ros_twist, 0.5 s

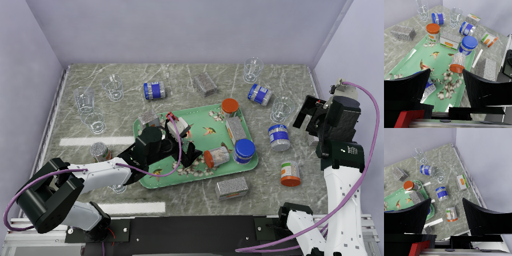R 265 -372 265, 83 -27 -49, -34 -94 -6, 86. L 259 1 130, 53 -81 -26, -81 -57 11, 86. Camera -180 23 962, 51 -2 -86, -2 -100 2

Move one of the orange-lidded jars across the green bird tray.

right_twist: {linear: {x: 0.000, y: 0.000, z: 0.000}, angular: {x: 0.00, y: 0.00, z: 0.00}}
right_gripper: {position: 0.086}
left_twist: {linear: {x: -0.020, y: -0.060, z: -0.049}, angular: {x: 0.03, y: -0.06, z: -0.26}}
left_gripper: {position: 0.086}
